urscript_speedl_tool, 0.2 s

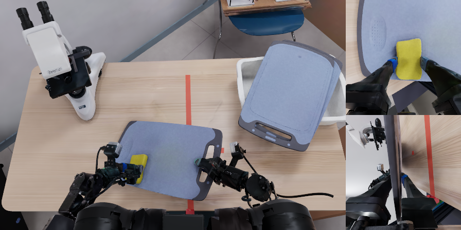R 29 853 214, -79 42 46, 39 91 -15, 7. L -179 918 218, 48 78 41, 88 -43 -21, 51. Camera 994, -5 91 40, 100 6 0

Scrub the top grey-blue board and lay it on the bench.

speedl(in_tool([0.000, 0.000, 0.000, 0.00, -0.01, 0.00]), a=5) # right
rq_move(255) # right
speedl(in_tool([0.009, -0.146, 0.006, 0.14, 0.02, -0.23]), a=5) # left
rq_move(228) # left
